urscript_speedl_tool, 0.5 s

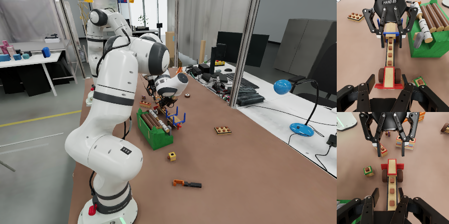R -26 609 1049, -30 81 51, 87 1 49, 50. L -76 599 1149, 32 77 -56, -87 0 -49, 64. Camera 716, 0 53 85, 100 0 0

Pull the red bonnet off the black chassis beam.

speedl(in_tool([0.000, 0.000, 0.000, 0.00, 0.00, 0.00]), a=5) # right
rq_move(110) # right
speedl(in_tool([0.000, 0.000, 0.000, 0.00, 0.00, 0.00]), a=5) # left
rq_move(69) # left
